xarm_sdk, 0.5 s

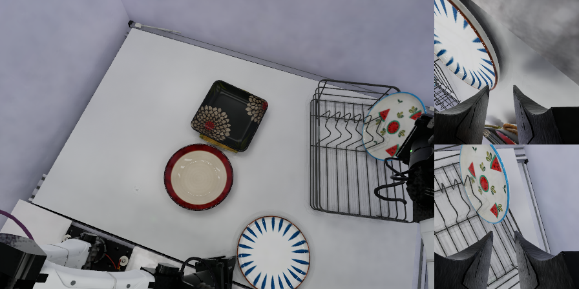R 473 -363 252, 77 -36 -53, -24 -93 28, 26. L 96 -54 45, 22 -54 -81, -30 76 -58, 30. Camera 155 -5 774, 31 11 -94, 33 -94 0
right.set_servo_cartesian([472.7, -363.2, 251.9, 152.6, -53.2, 8.0])
right.set_gripper_position(237)
left.set_servo_cartesian([95.9, -54.4, 45.0, -144.6, 0.6, -158.3])
left.set_gripper_position(276)

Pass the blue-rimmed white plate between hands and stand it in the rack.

right.set_servo_cartesian([473.9, -363.3, 247.4, 152.7, -52.7, 8.1])
right.set_gripper_position(240)
left.set_servo_cartesian([106.3, -64.8, 40.1, -144.6, 0.1, -156.9])
left.set_gripper_position(277)
